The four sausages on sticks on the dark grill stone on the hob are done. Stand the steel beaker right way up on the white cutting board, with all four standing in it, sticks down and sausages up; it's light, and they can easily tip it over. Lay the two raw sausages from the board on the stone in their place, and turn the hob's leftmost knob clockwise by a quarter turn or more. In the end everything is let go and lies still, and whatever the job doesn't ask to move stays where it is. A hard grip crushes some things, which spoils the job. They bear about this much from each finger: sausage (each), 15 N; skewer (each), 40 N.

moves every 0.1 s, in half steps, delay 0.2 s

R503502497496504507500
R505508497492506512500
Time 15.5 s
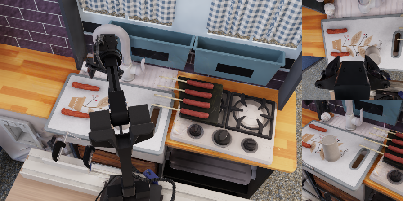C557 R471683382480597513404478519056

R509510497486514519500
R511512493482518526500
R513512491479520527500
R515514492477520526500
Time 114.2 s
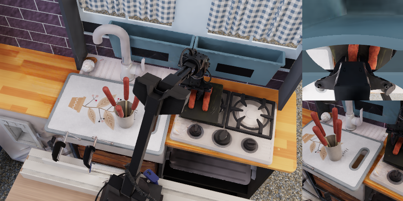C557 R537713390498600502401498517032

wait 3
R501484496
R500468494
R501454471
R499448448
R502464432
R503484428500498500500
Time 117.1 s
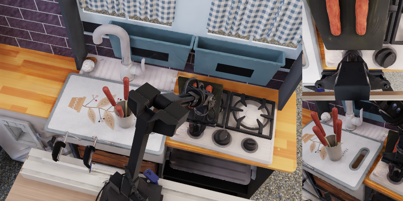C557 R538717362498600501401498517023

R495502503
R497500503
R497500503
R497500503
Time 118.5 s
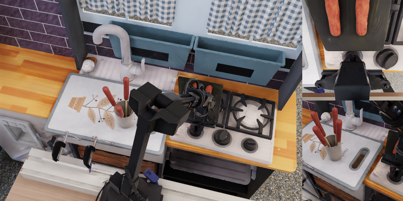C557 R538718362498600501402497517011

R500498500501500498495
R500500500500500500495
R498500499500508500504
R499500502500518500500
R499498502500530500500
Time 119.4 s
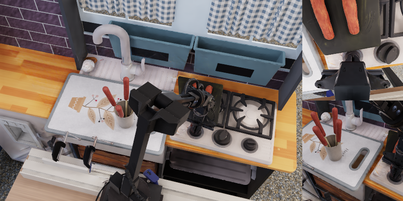C557 R537718362498600502408497539008

R497500503500536500500
R498498506501536498500
R499498504500538500500
R498498506500536500500
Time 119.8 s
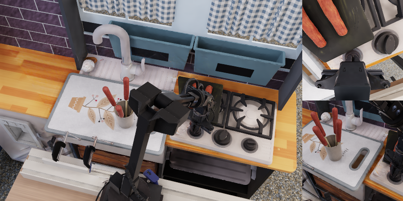C557 R536718363498600502421497561008

R499498504500536500500
R498498506500538500500
R498498506500538500500
R500498506500536500500
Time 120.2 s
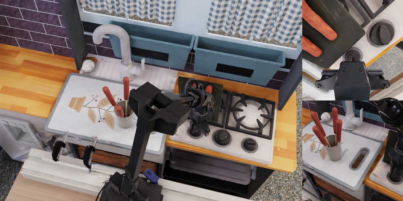C557 R534718364499600503445497583008

R500498506498536499500
R498498506498536499500
R498498506500536500500
R498498506500536500500
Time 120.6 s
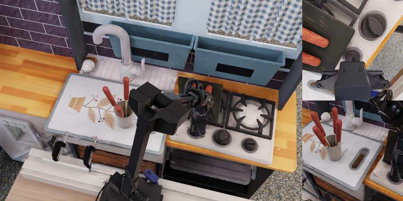C557 R534718365500600503471498596008

R499500504498536499500
R498500506498536499500
R498498506500536500500
R496500505499536502500
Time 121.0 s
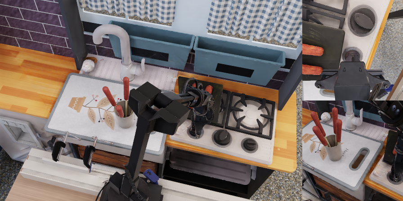C557 R534718367501600502496498600008

R498498506500536500500
R498498506498530499500
R498500506497522501500
R498500506499510502500
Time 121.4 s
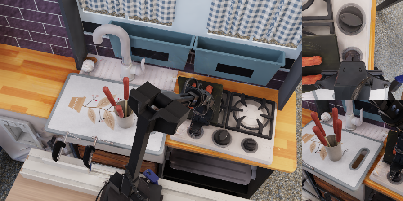C557 R534718368502600502527497596008

R496500505
R498498506
R499500504
R497500503
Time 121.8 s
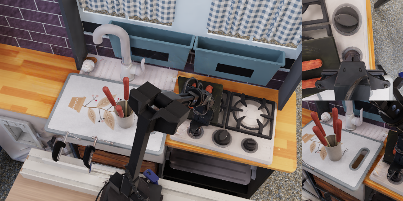C557 R534718369502600502534498594008

R499498504
hold
hold
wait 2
R497498497501500498514
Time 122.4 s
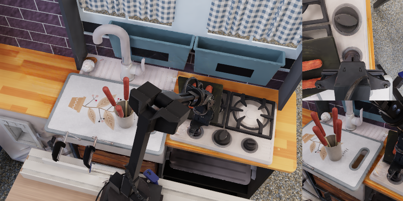C557 R534718369501600501534498594008

R494496492
R497480489500500500496
R507466485500502500490
R511432485503500499495
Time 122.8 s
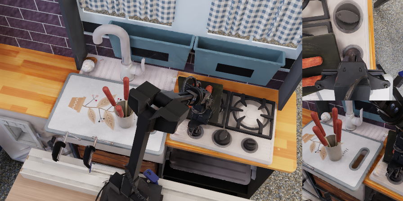C557 R533718369501600501533499594017

R511406485
R511388491506502495540
R515382492508504494540
R512386489506504494532
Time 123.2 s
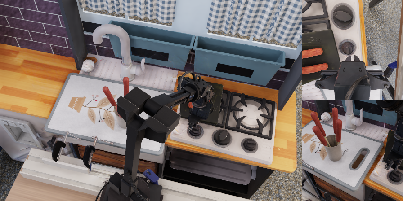C557 R531705367499600498532502595016

R510392486504502495513
R510418488
R512442489505504497500
R510472488
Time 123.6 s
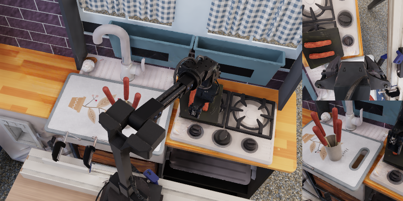C557 R531684367500600500532500595055

R511490491
R509496492
R509496490
R509496490
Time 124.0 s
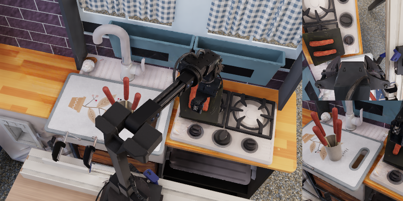C557 R532679366501600501533499594055

R509496490
R506498494
R503498497
hold
hold
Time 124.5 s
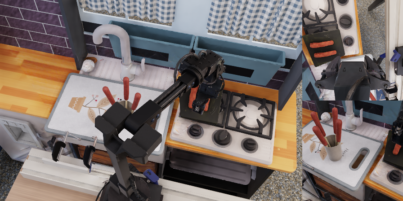C557 R533679366501600501534499594055

hold
hold
hold
hold
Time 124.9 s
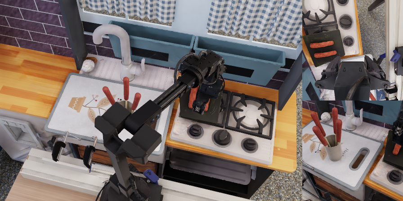C557 R533679365501600501534498594055

hold
hold
hold
hold
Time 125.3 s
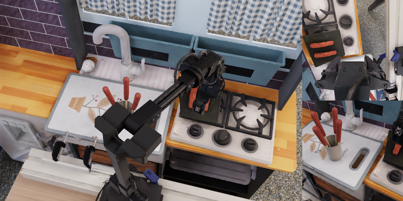C557 R533679365501600501534498594055

hold
hold
hold
hold
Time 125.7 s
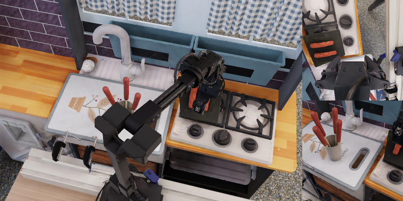C557 R533679365501600501534498594055

done
